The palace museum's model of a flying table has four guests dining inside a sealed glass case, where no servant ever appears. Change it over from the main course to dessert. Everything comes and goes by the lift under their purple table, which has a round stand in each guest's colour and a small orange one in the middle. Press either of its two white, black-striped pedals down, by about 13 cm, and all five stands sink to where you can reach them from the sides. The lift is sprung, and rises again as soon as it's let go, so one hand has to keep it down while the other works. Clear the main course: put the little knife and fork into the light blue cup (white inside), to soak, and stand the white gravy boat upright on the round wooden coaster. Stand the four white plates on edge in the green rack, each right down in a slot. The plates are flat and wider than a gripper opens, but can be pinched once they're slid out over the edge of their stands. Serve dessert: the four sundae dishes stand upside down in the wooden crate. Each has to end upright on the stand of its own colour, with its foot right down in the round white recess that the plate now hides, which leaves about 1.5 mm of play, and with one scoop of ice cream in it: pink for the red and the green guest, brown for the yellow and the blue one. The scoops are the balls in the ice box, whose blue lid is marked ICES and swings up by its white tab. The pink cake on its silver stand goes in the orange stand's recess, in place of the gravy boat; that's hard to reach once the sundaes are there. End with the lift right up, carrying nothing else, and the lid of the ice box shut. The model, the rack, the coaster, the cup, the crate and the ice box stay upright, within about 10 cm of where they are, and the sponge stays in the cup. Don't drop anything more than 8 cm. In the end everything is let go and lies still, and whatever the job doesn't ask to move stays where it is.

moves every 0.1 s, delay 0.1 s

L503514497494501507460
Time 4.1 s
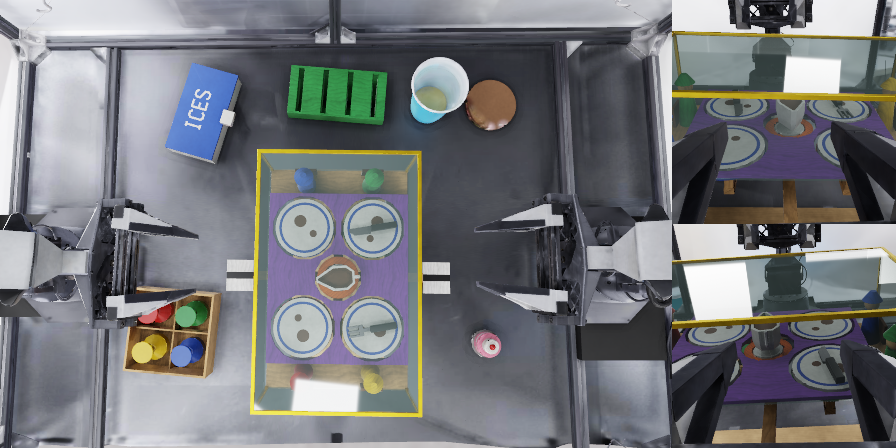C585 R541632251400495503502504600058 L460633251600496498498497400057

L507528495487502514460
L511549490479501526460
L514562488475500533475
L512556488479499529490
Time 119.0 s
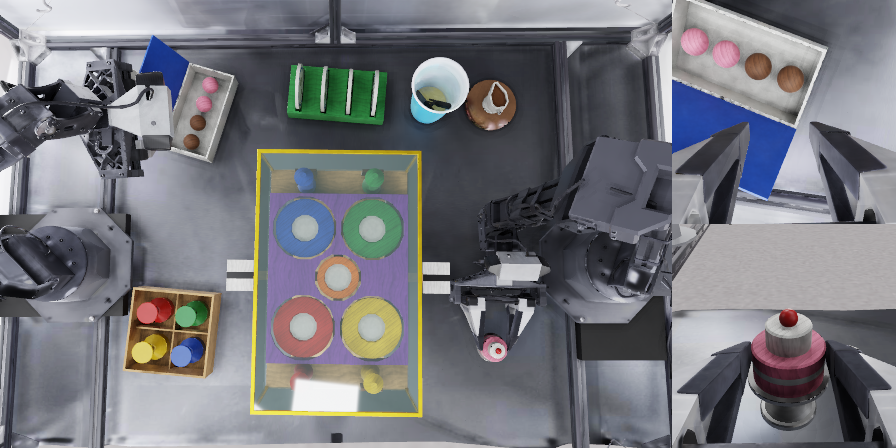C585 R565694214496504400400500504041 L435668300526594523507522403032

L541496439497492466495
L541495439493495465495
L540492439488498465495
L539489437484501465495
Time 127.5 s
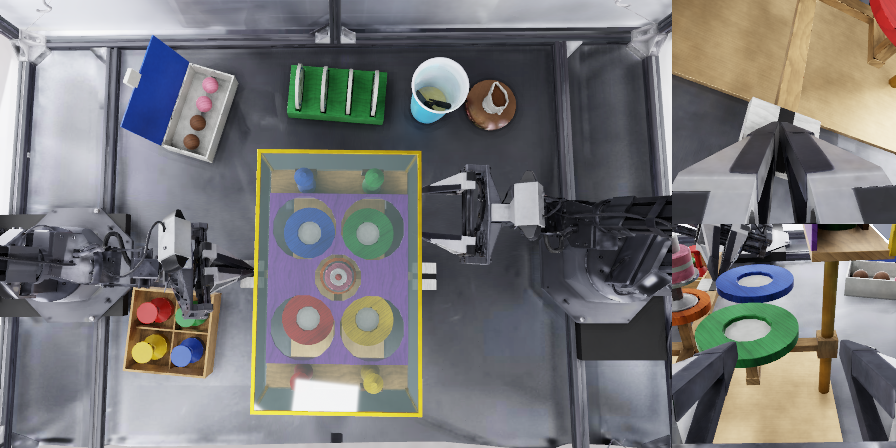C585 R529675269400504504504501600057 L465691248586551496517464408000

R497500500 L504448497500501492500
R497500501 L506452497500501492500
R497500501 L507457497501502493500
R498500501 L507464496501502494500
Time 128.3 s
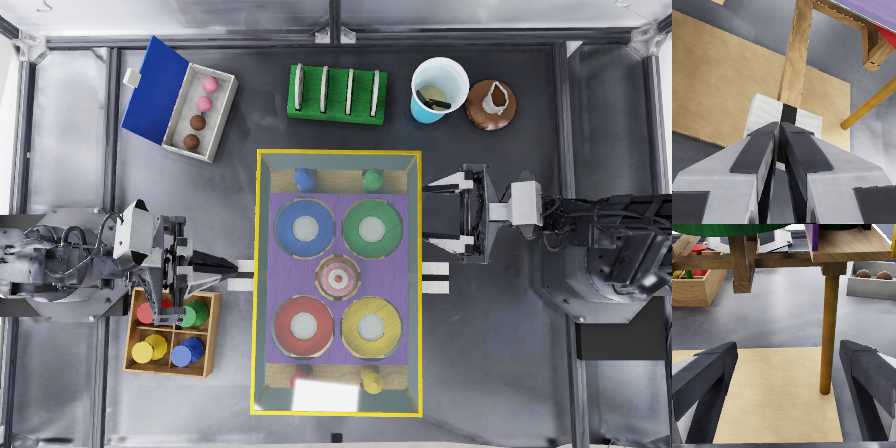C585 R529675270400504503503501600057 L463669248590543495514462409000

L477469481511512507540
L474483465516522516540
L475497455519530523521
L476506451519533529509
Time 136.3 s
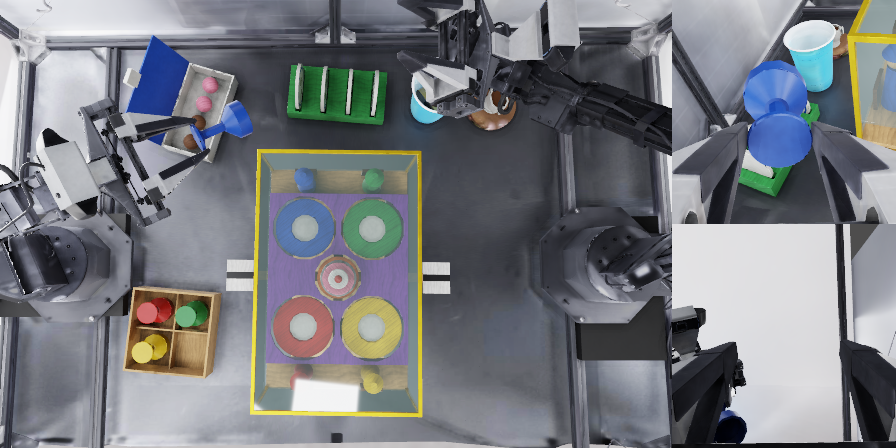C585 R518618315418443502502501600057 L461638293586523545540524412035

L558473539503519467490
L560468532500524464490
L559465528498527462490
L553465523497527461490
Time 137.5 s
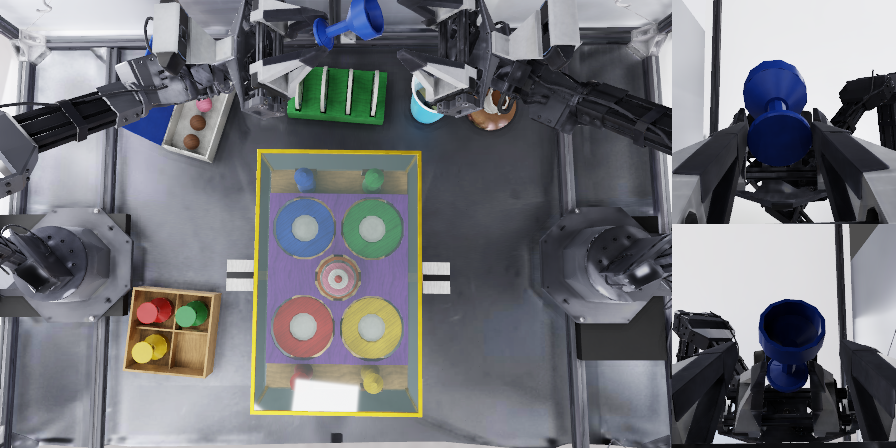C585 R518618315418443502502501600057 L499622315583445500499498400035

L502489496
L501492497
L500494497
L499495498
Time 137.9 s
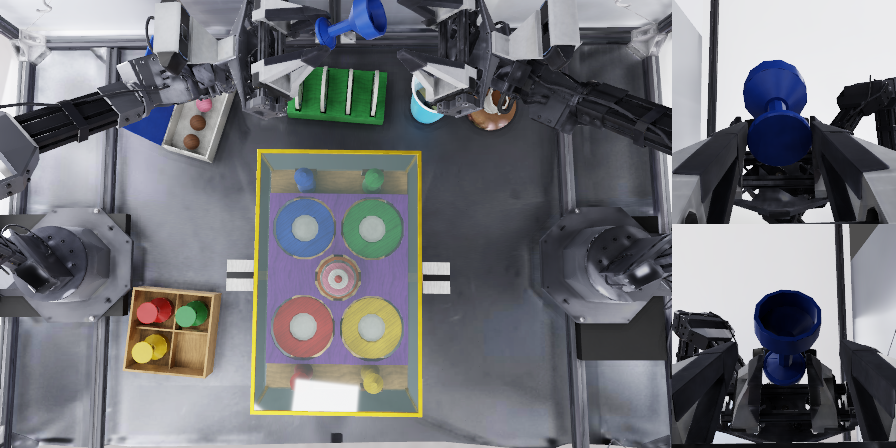C585 R518618315418443502502501600057 L500621315583444499498499400035

L499496499
L499496499
L499496499
L499497499
L499497499
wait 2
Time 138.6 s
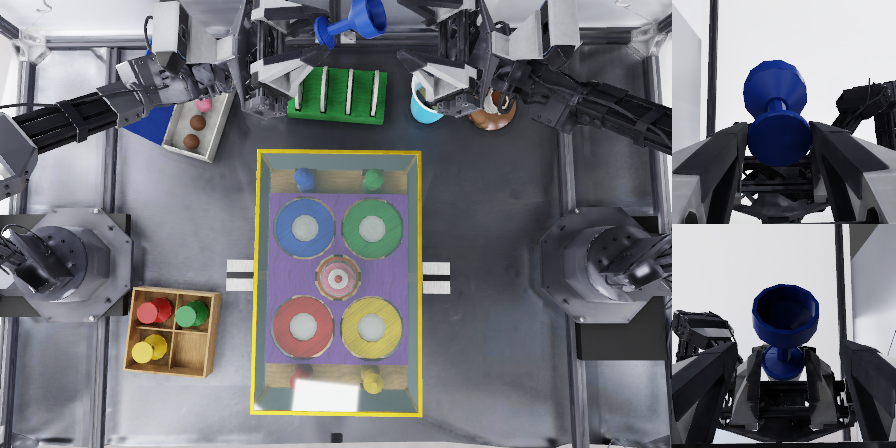C585 R518618315418443502502501600057 L499620314582443499498499400035

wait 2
R492494500499498501500
R483488499497496502500
R479487499497496502500
R478492499497497501500
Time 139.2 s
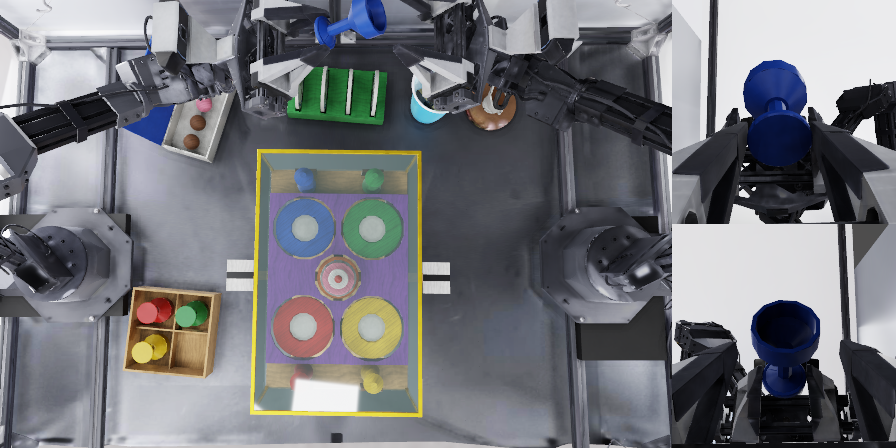C585 R516614315419441501500501600057 L499620314582443499498499400035

R481495501
R482496502
R488499502
R492503501
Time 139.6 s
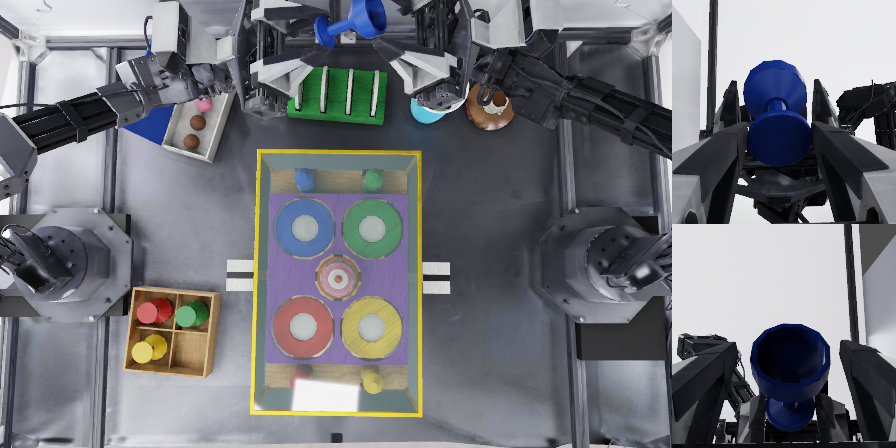C585 R511610314420440500499502600057 L499620314582443499498499400035

R495506502499500498460
R496506501499500499460
R496505501499499499460
R496506501499499499460
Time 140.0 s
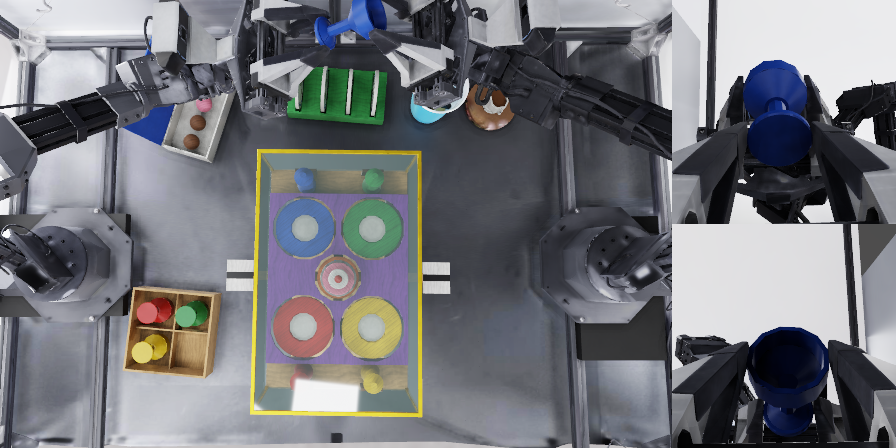C585 R510610314420440501499503600044 L499619314582443499498499400035

R496506500499499498460
R497505500
R498505499
R498505499
R498505500
R498505500
R498505500
R498505500
R498505500
R498505500
R498505500 L500500500500500500518
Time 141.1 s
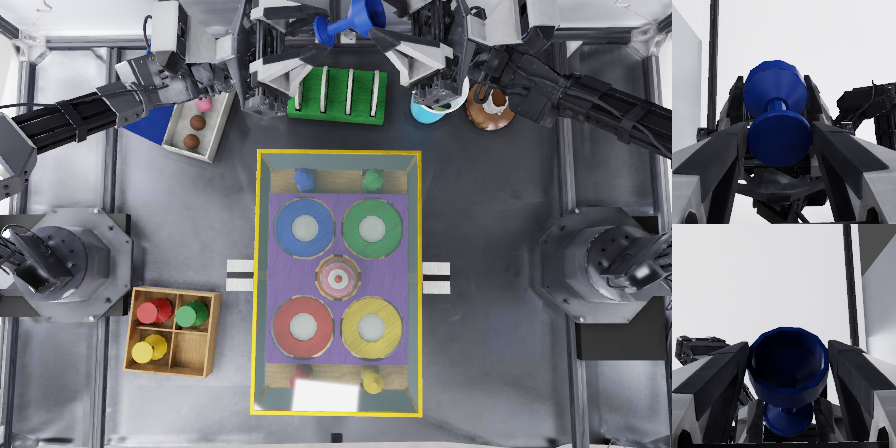C585 R510610315420440500498503600044 L499619314582443499498499400035

R498505500 L500501500500500500518
R499503500 L500501500500500500513
R502497499
R502497500 L498500503
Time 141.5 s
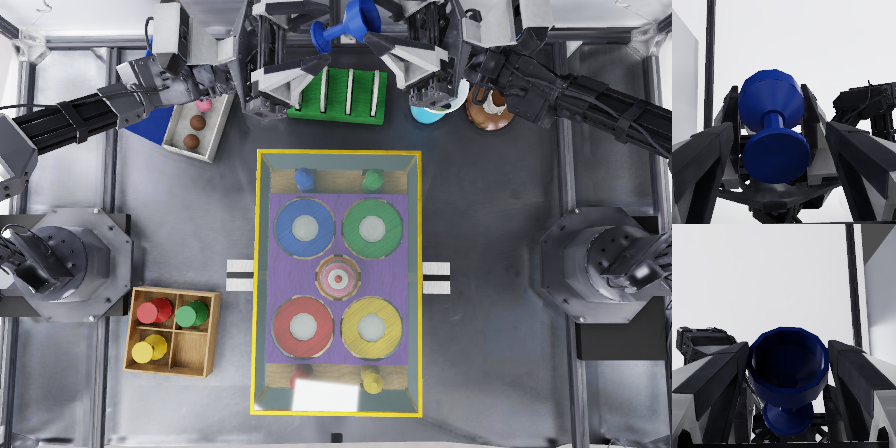C585 R509612315419442500498503600044 L500619314582443498498499400052

R502498500 L499500502
R502498500 L499500503
R502498500
R502499500
R509505500 L488508502
R517511501 L477516502
R514525503498502494490 L471530502498499510492
R507537505497503488490 L471540501497498520492
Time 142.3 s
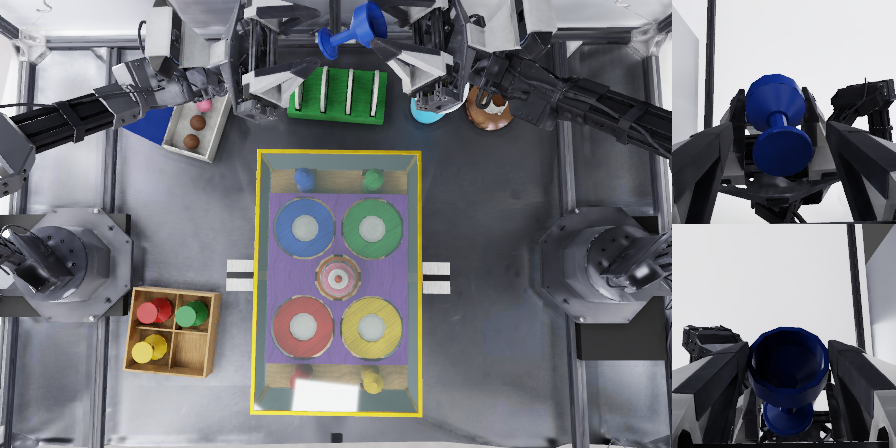C585 R511615314419442501497505600044 L495623314583444498497499400051

R492549501498504474490 L477551498495497535484
R481556497499505462490 L482560495494496545487
R481558498502508454490 L485567493495493550493
R484557500504509453490 L485571493497491551500
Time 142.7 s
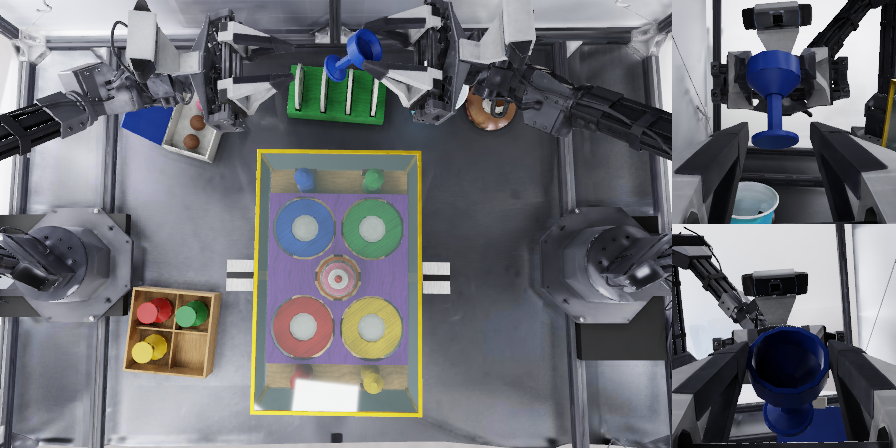C585 R508632315404473507505509599044 L488640313598483504503494400033

R484554501504509456490 L494565495499491542500
R483552504504510459490 L503557496501492534500
R482535503503506472490 L516539496501496520500
R482521500502502484490 L522524500501499509500
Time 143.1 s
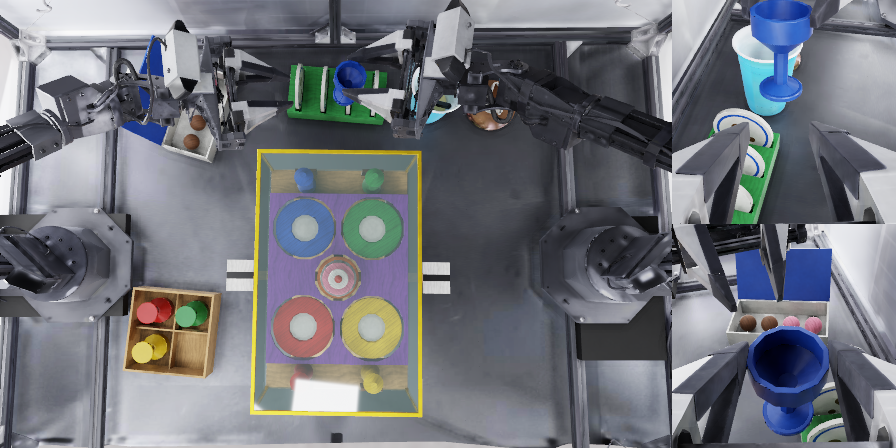C585 R503653315405525517518503598044 L486661312594530514515498401033

R488510501501500494490 L518512503
R493505502 L510507503
R495499503 L505505501
R496498503 L504505501
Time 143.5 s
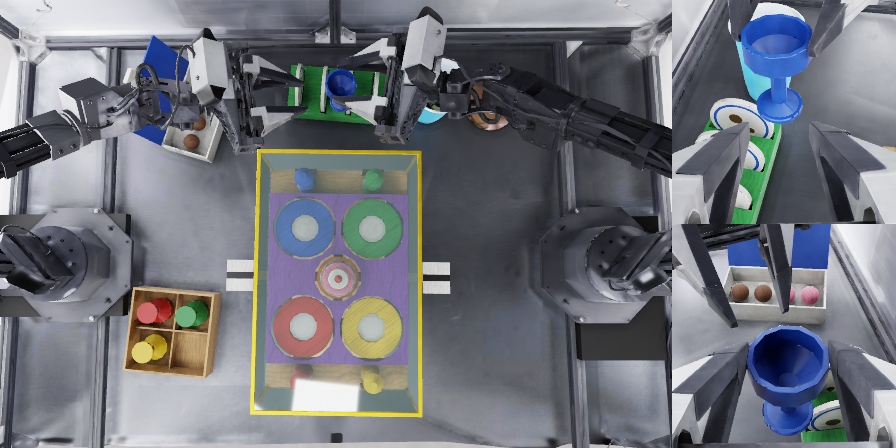C585 R500658315408534518520501598044 L490664312593534515516500401033

R496497503 L504504500
R496498502 L504504500
R497498501 L503503500
R498499500 L502502500
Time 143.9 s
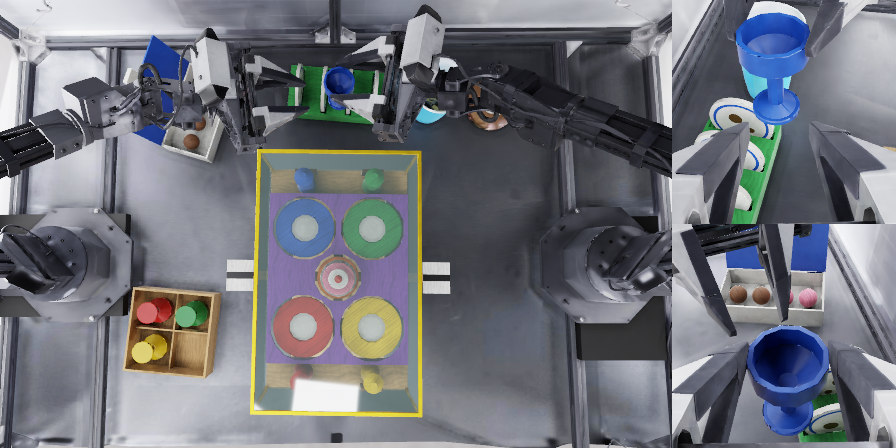C585 R499657315408533518520501598044 L490665312593535514516499401033

hold
hold
hold
L508503502
L515504504500500499500
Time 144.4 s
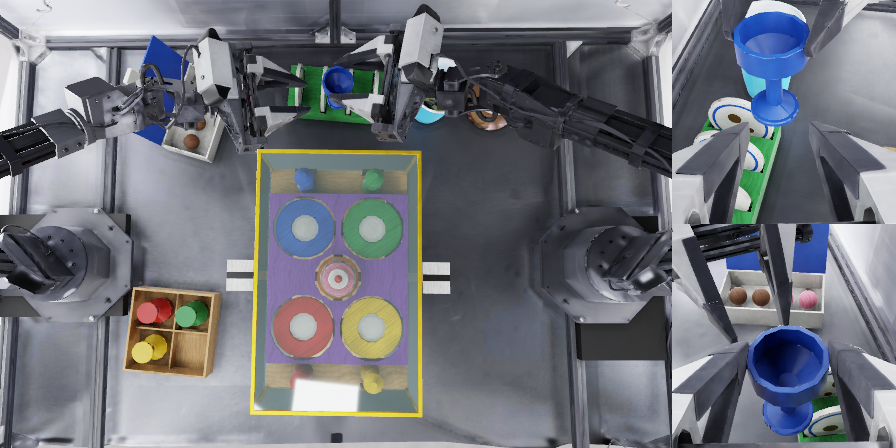C585 R499657315407533518520501598044 L491665313593535514516499401033

L520506506
L521506506
L520505505
L517504504
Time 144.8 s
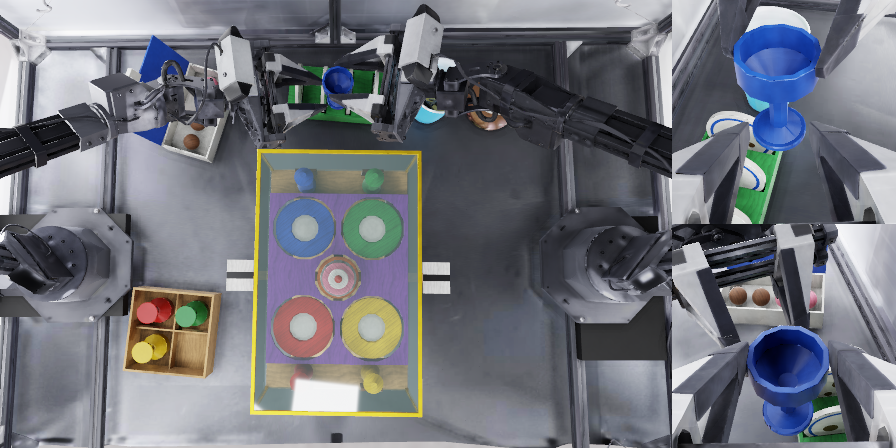C585 R499657315407533518520500598044 L498667314593534514516499401033

L515504503
L513504503
L508501502
L503499501
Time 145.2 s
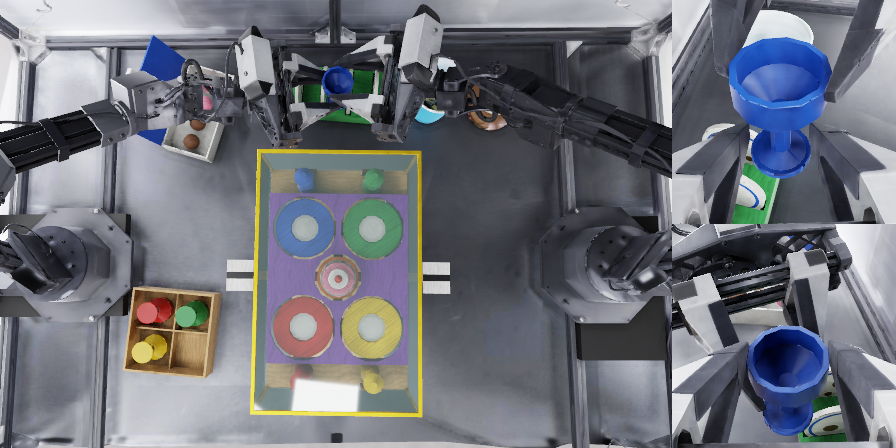C585 R499657315407533518520500598044 L503669315593534514516499401033

hold
hold
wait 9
L500498500500500499467
L500499500500500499467
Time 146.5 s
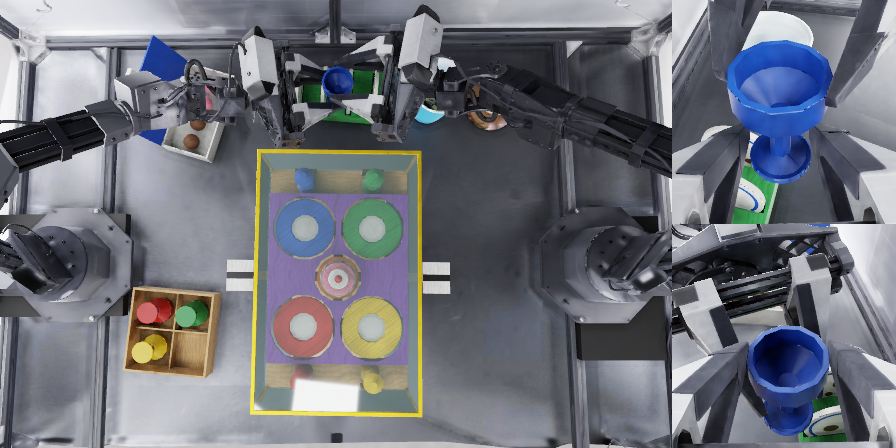C585 R499657315407533518519500598044 L504669315593534514516499401026

L500499500499500499481
L500500500499500500491
L500500500499500500491
L500500501500500500491
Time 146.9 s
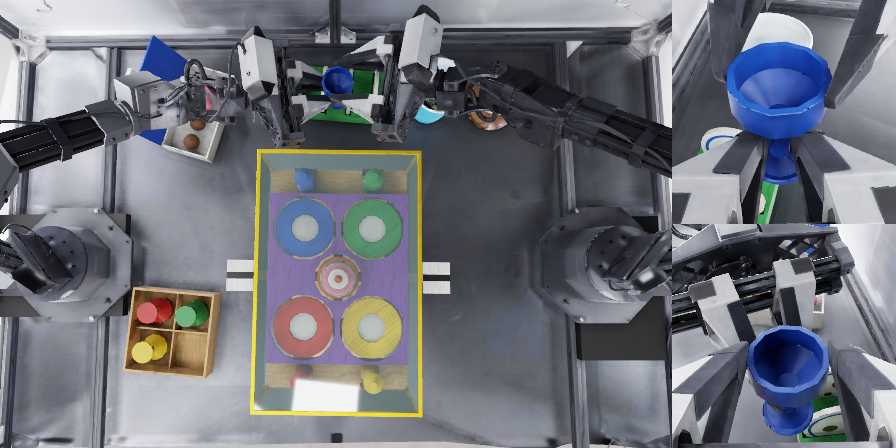C585 R499657315407533518519500598044 L504669315593534514515499401011

hold
hold
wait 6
R500501500500500499515
R500501500500500500515
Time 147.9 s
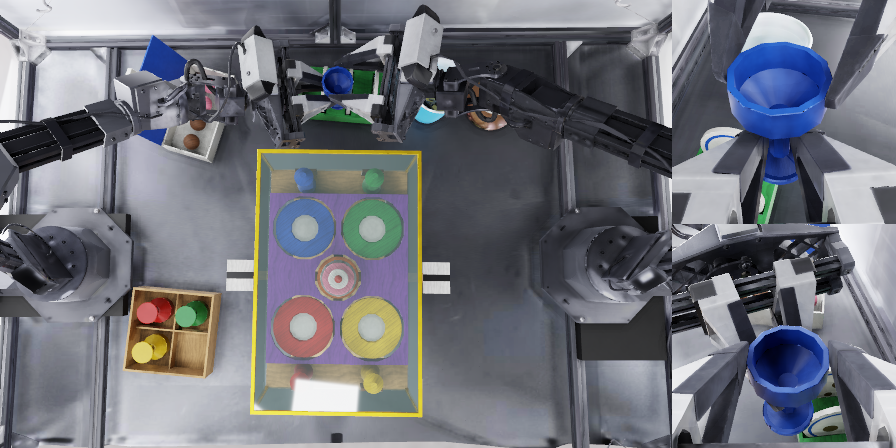C585 R499657315407533518519500598044 L504669315593534514515499401010

R500500500500500500513
hold
L499502499
L499502499
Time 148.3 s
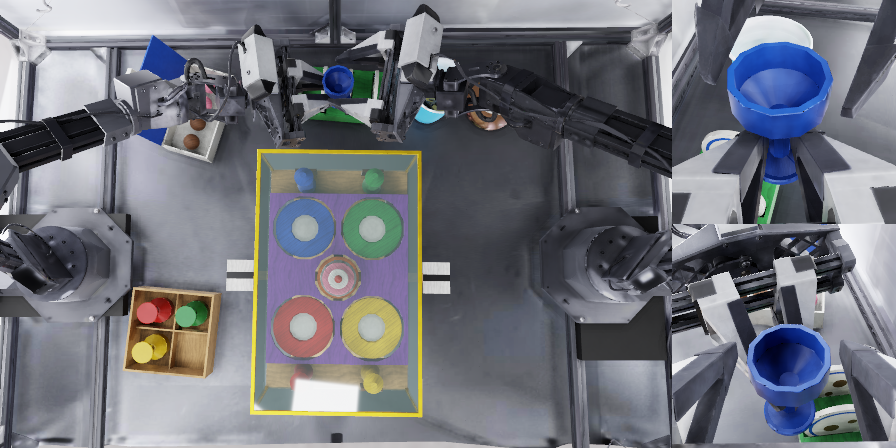C585 R499657315408533518520501598057 L504669315593533514515499401011

hold
hold
L499502499
R512496498 L499502499
R524492496 L499503499
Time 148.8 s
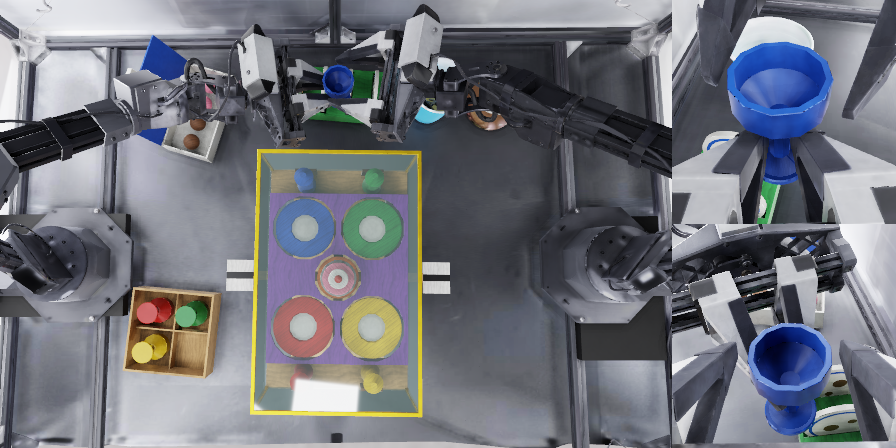C585 R499657315408534518519501598057 L504668316593533514516499401011

R540486494501504500460 L499502499
R550482495501508501460
R561489485502515498460 L499502499
R569499476503519496476
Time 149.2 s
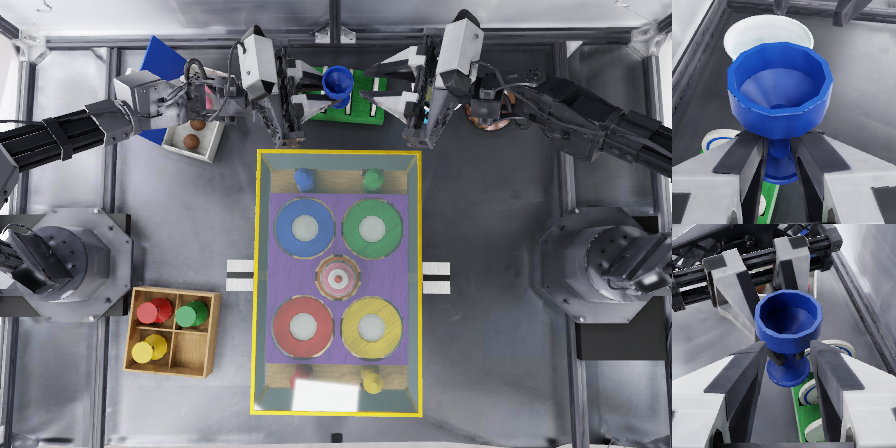C585 R512653312409534523525499597017 L504669315593534514516499401011

R562510459508514491492
R552519446511507486500
R534521433514496484500
R521518427516488484500
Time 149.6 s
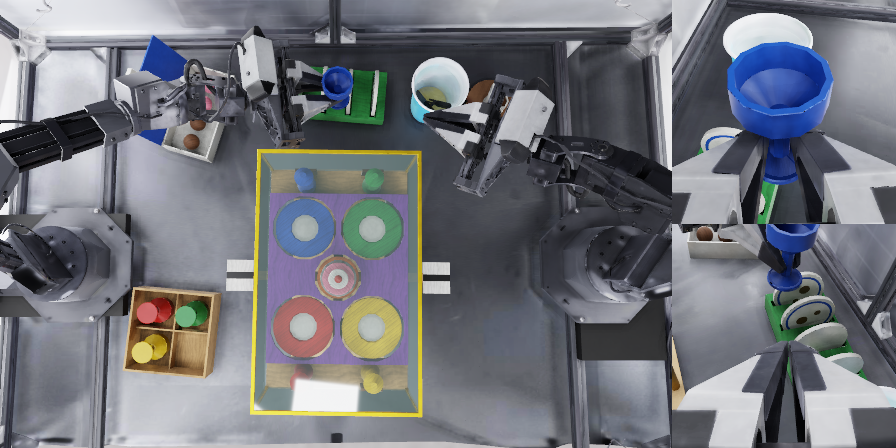C585 R532655298417540540537485592000 L504669315593534514516499401011

R508512423513481489500
R500508422508478493500
R499507422496479498500
R501507421487479501500
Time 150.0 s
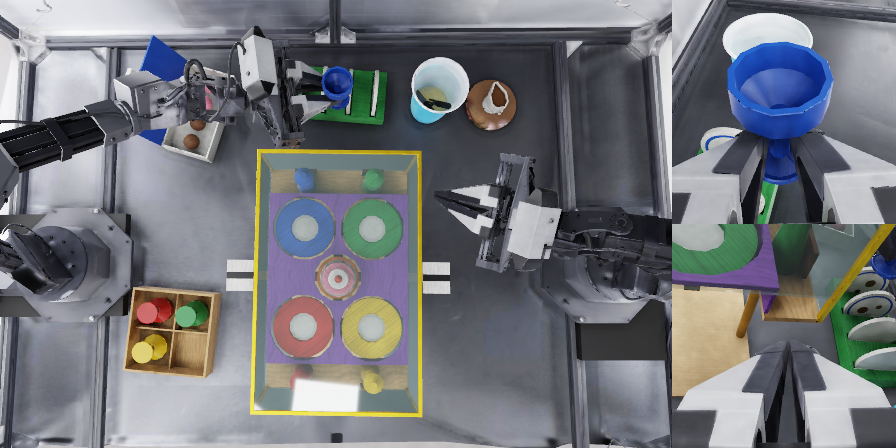C585 R534657270414543526513469594000 L504669315593534514516499401011

R505510434479484502500 L493509496500504500491
R508513445474488502500 L486519492500508500491
R506517466479493501500 L471530481499510500491
R504520481486496500500 L459539472499510501491
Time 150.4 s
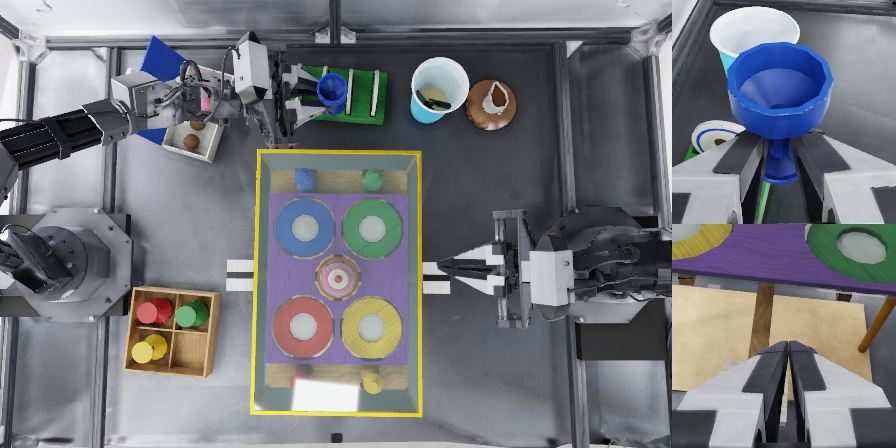C585 R535658247409541499495492600000 L500672313594533508509500400010

R501524493493499498500 L454534459498505501491
R500527500498502498500 L453524452
R500530502498501497500 L456510445499496500491
R500529502498505497500 L473503462499496500491
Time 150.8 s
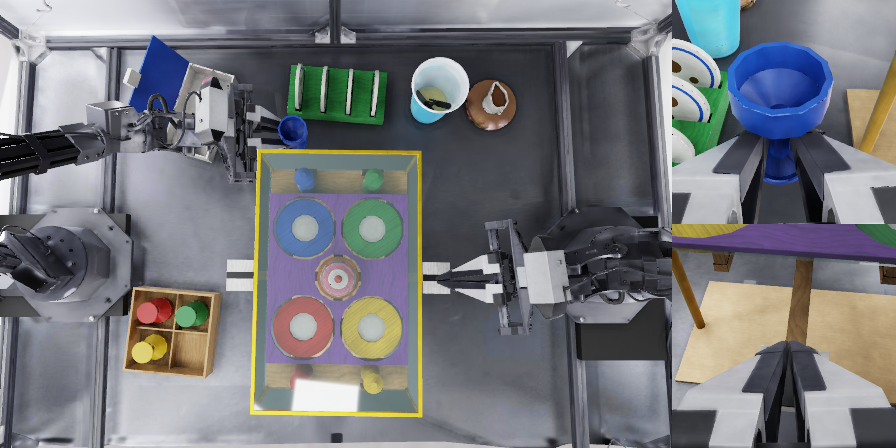C585 R535664244409541492490499600000 L484683300594534504504500400010

R501537503499506496500 L475502459499495500491
R502551502498505494500 L469502452499492501491
R503563501498504491500 L465501440498491501491
R506571501499502489500 L478497437498495501491
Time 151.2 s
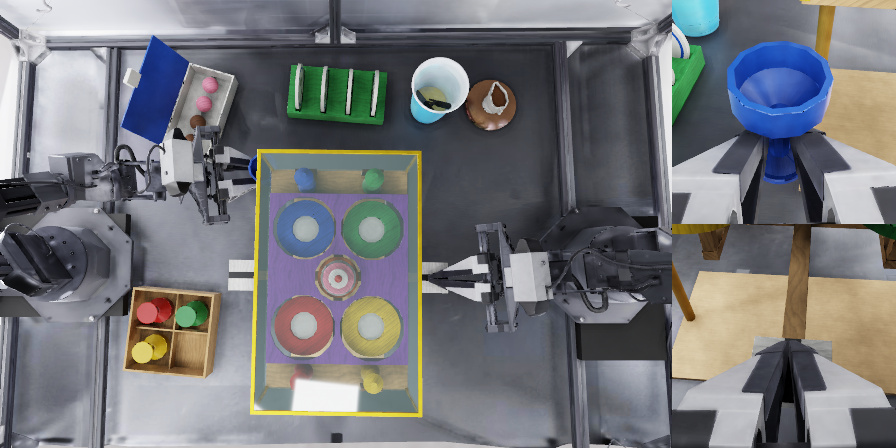C585 R534674244409541494494500600000 L473682284594533511512501401010

R507572501500501488500 L490496440498499502491
R509562501501500489500 L513497455497501502491
R510550501501500491500 L530501467497502503491
R510532501500500493500 L542504487498501502491
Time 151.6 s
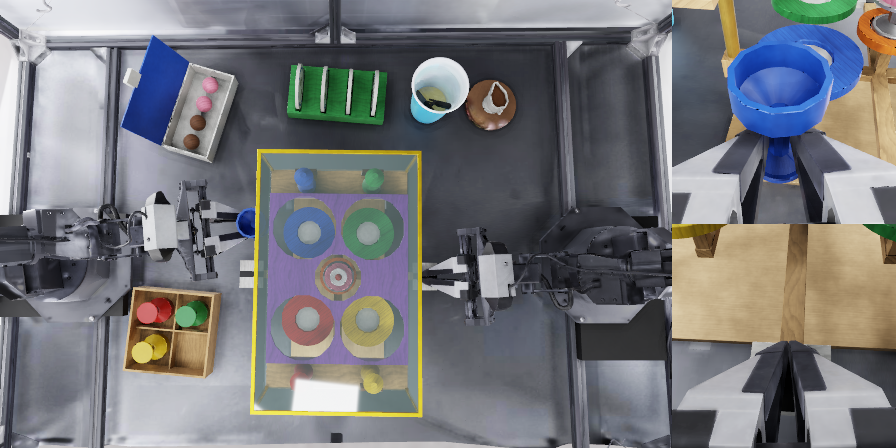C585 R533692244412548496495500600000 L472679265594533511512501401010

R510520501500500494500 L547506498
R510514501500500495500 L539509503
R510512501500500495500 L530509502
R510512501500500496500 L521511501
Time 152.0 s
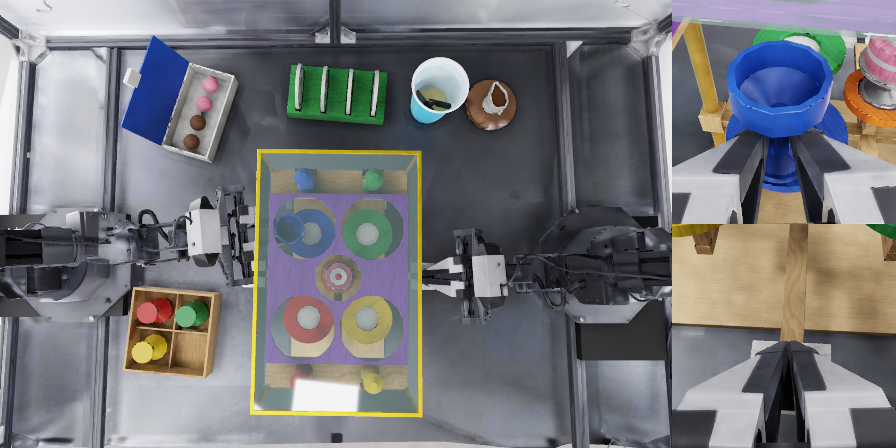C585 R533696244413550496495500600000 L486679264593534511512499401010

R510511501500500496500 L516512500
R508509501500500496500 L510510499
R508508501500500496500 L506506499
R507508501500500497500 L504504498
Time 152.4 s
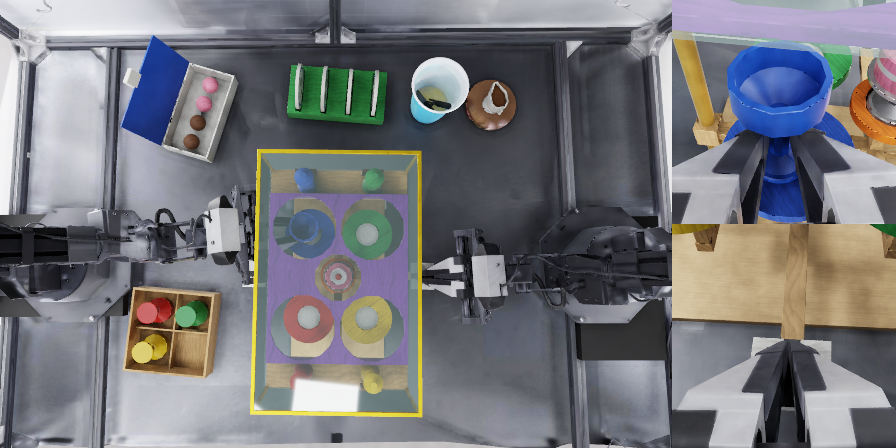C585 R534697244414551496495500600000 L490682264593534511512499401010

R506505501 L503503498
R504504501 L503503498
R502502501 L503503498
R501501501 L502502498
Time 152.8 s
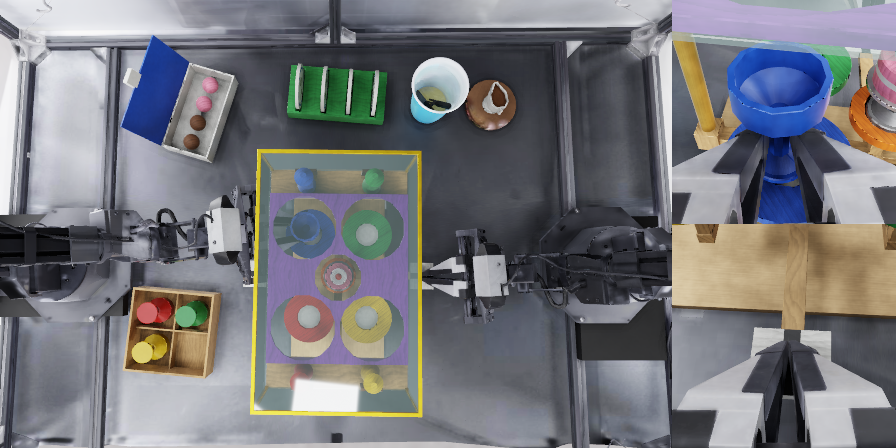C585 R535699244415552495495500600000 L490682264593535511512499401010

L502501498
hold
hold
hold
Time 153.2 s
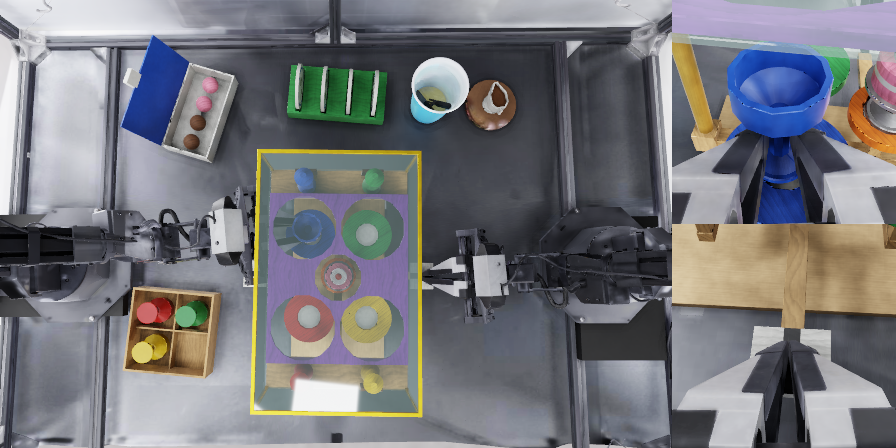C585 R536699244415553495494500600000 L491683264593535511512499401010

hold
L500501498
L500503497
L500503497
L499502499
hold
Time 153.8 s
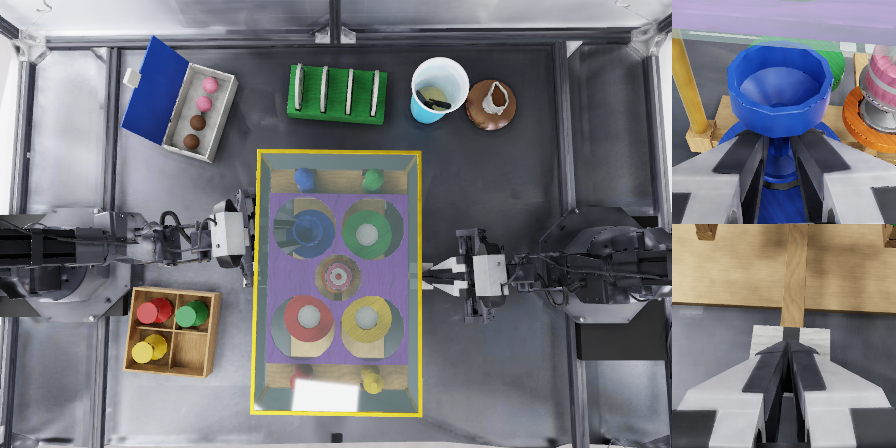C585 R536699244415553495494500600000 L491683263593535510511500401010

hold
L499503500
L499504500
L498506500
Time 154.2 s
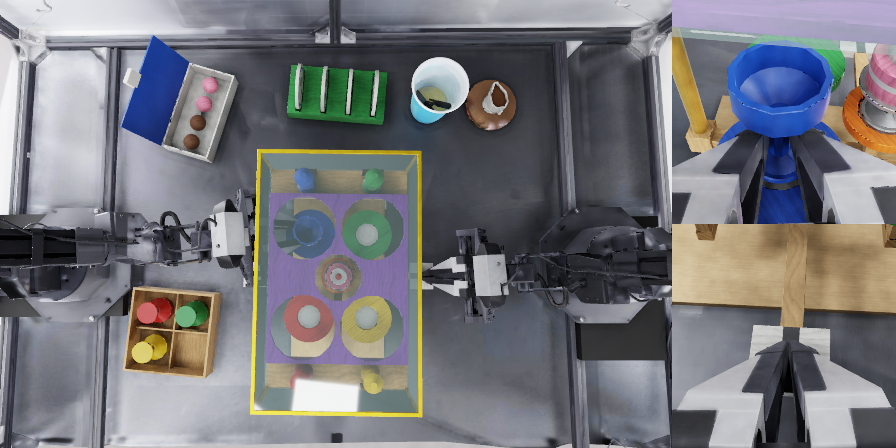C585 R536699244415553495494500600000 L491683263593534511511500401010

L499506500
L498506500
L498507500
L497506500
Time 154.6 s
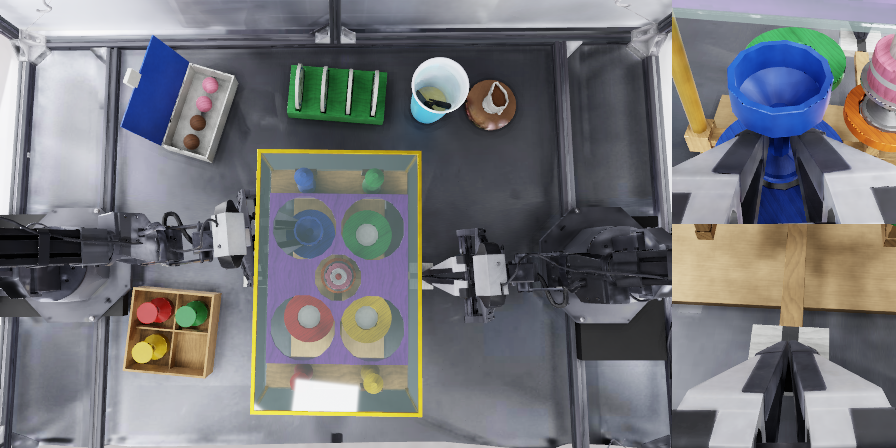C585 R536699244416553496495500600000 L492684263594534511511500401010

R499499498 L497506500
R499499498 L497505500
R499499498 L497505500
R499499498 L497505501
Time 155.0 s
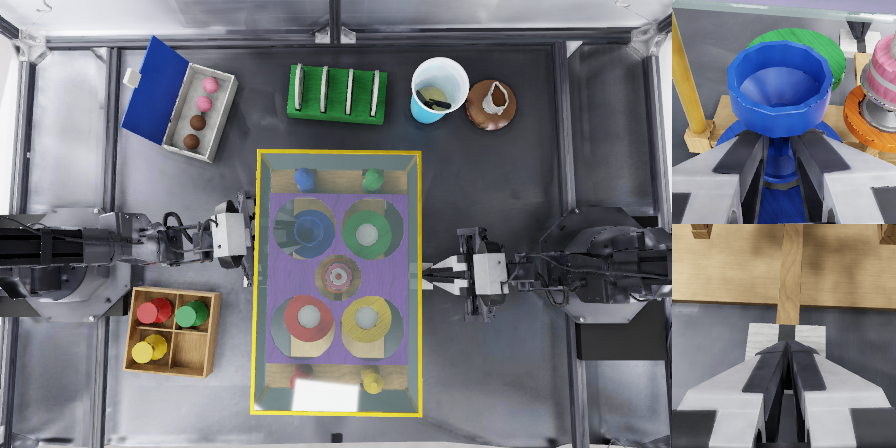C585 R536699245416553496495500600000 L492684263594533511511500401010

R499499498 L497505501
L497505500
L497505500
L497505501
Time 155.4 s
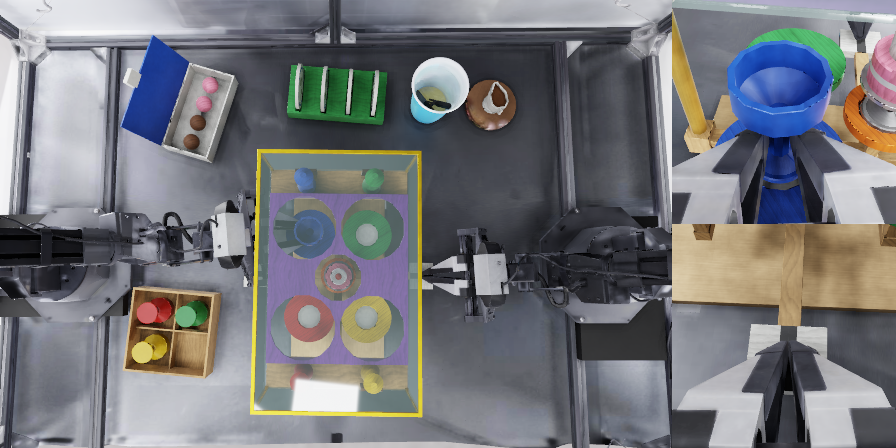C585 R536699245415553496495500600000 L492684263594533511511500401010

L497505501
L497505501
L496505500
L495505500
L495505500
L496505500
L496505500
L496505500
L495505500
L496504500
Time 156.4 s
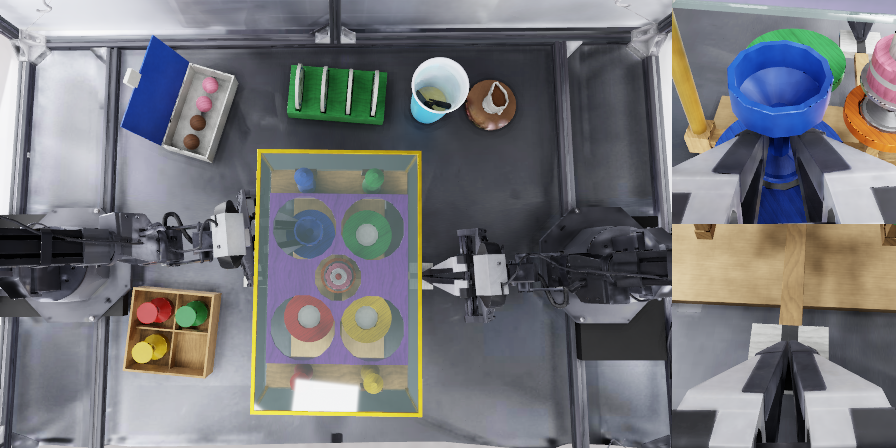C585 R536699244415553496495500600000 L491684263594533511511500401010

L498502500
hold
hold
L499501500499500500531
L499500500499500500531
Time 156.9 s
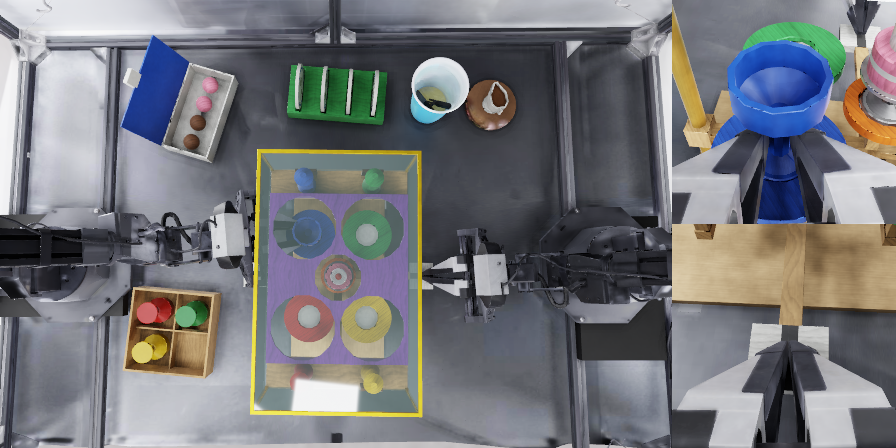C585 R536699244415553496495500600000 L491685263593534511511500401014

L500500501500500500523
L502498501500500499505
L502497501
L502498500
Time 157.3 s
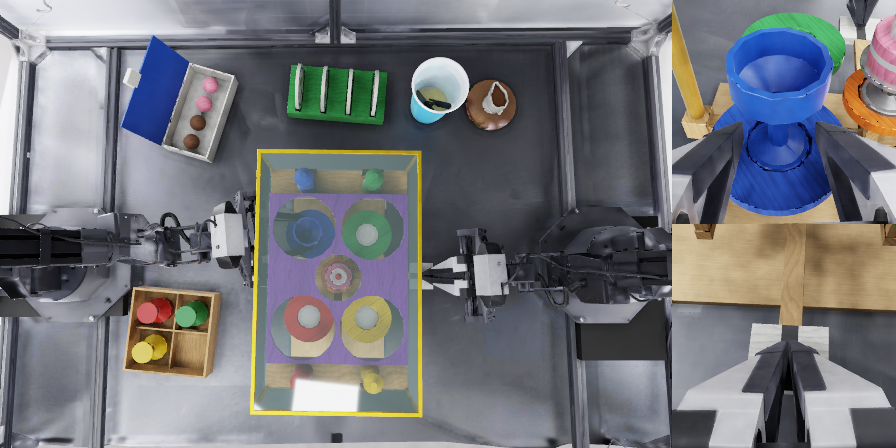C585 R536699244415553496495500600000 L490686263593536510511499401040

L502498501
L492497500
L483496498
L472495497
L467495497
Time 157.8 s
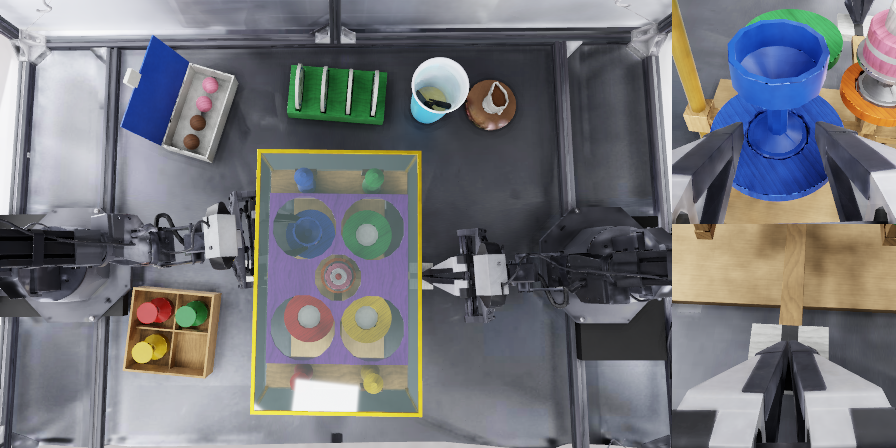C585 R536699244415553496495500600000 L487686262593535510511499401040

L458494507494494504500
L451494518488489509500
L453498539482479517500
L458504555479473524500
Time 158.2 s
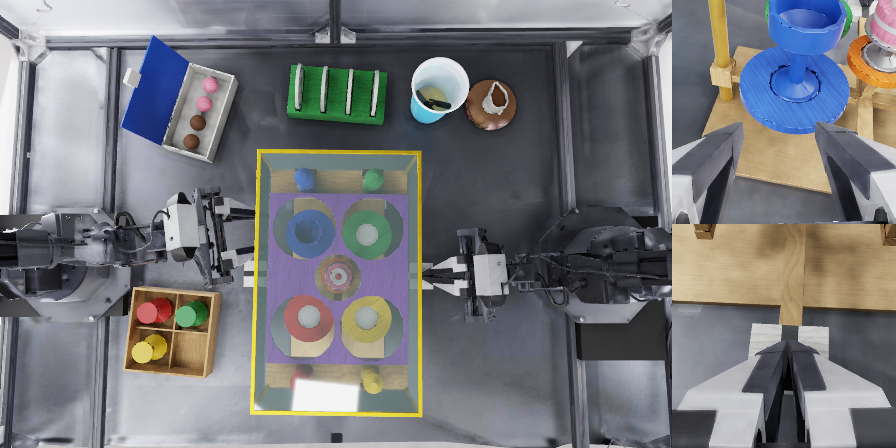C585 R536699244415553496495500600000 L473683266590542514520490403040

L461505560479469528500
L463502561481469530500
L465499555481470530500
L465498551480470531500
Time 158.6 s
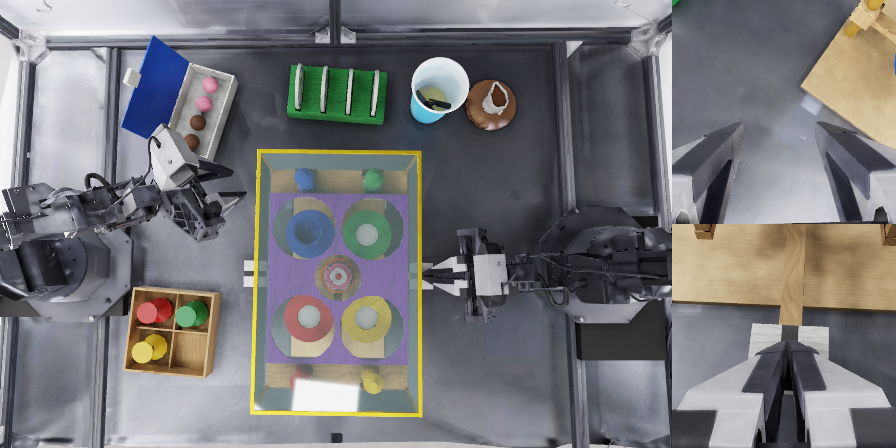C585 R536699244415553496495500600000 L459685286561574528559481421040

L465498547479471533500
L465497546479472534500
L466499544480474534500
L466500543481475534500
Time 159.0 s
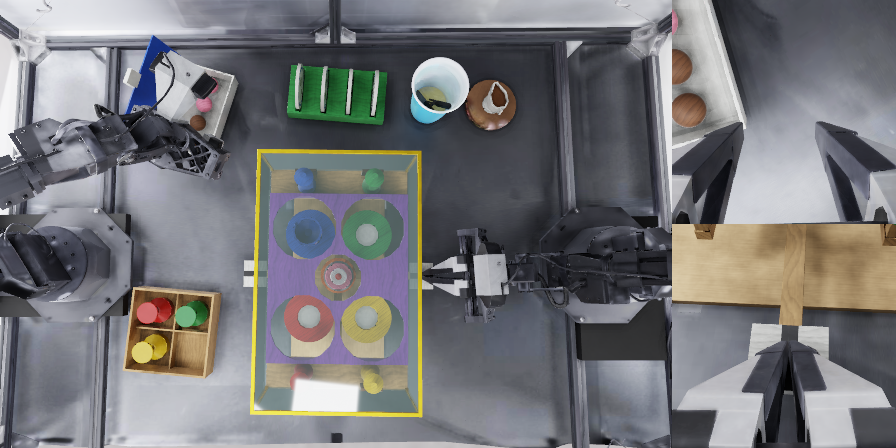C585 R536699244415553496495500600000 L447685303517596521587495452040

L473514533486482526500
L478527524491488517500
L487530512496494508500
L492526507498497503500
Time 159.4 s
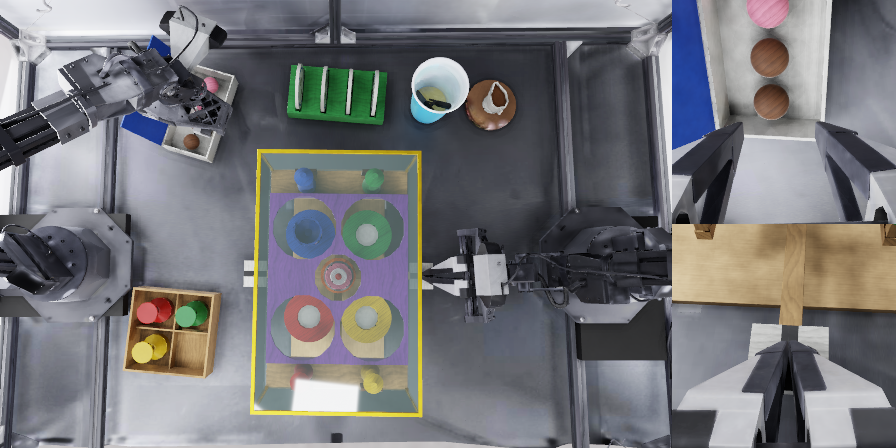C585 R536699244415553496495500600000 L438691313485599505594515470040

L497515503
L496508500
L496503499
L496501499
